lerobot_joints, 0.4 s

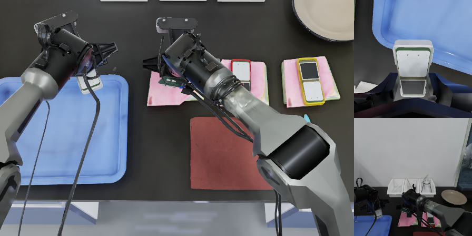R joints 39 129 -110 -14 56 44, 443 0 82, 40 5 -91, -2 100 4, 33. L joints -18 108 -81 19 49 -52, 435 213 114, 41 14 -90, -39 92 -4, 47. Camera 5 -2 854, 38 1 -93, 0 -100 -1
{"right_j1.pos": 38.8, "right_j2.pos": 129.0, "right_j3.pos": -109.9, "right_j4.pos": -13.9, "right_j5.pos": 56.3, "right_j6.pos": 43.6, "right_grip.pos": 39, "left_j1.pos": -17.7, "left_j2.pos": 108.3, "left_j3.pos": -81.0, "left_j4.pos": 19.1, "left_j5.pos": 48.7, "left_j6.pos": -52.0, "left_grip.pos": 56}

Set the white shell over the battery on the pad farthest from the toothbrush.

{"right_j1.pos": 39.5, "right_j2.pos": 131.1, "right_j3.pos": -111.1, "right_j4.pos": -14.0, "right_j5.pos": 56.1, "right_j6.pos": 43.9, "right_grip.pos": 0, "left_j1.pos": -17.5, "left_j2.pos": 108.3, "left_j3.pos": -81.0, "left_j4.pos": 18.9, "left_j5.pos": 48.7, "left_j6.pos": -51.9, "left_grip.pos": 5}
